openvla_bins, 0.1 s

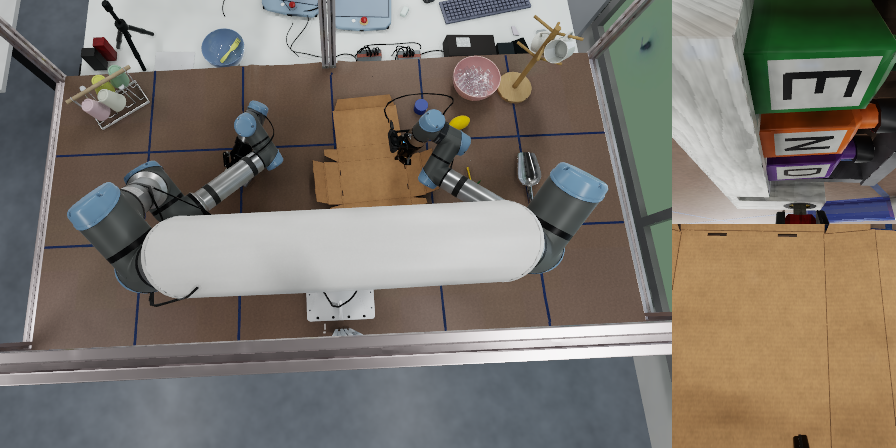R 251 -270 1657, -25 26 93, -11 -97 24, 0. L -425 -189 1661, -43 80 42, 85 52 -11, 25. Camera 1628, -1 -23 -97

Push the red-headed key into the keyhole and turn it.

128 128 128 128 128 128 0 128 127 126 128 128 128 112
